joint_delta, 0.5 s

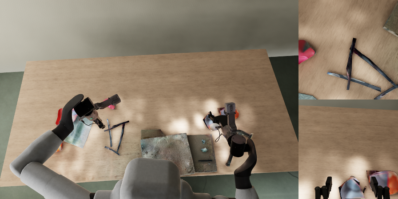R joints -15 35 14 -121 39 51 -1, 467 -330 196, 83 11 -54, 14 -99 2, 71. L joints -69 63 78 -98 -22 66 -58, 413 293 137, 7 -11 -99, -82 -58 1, 33. Camera -5 0 1304, 44 3 -90, 4 -100 -1

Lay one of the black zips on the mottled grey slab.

R483525519513514484514500 L388470645518540479448495
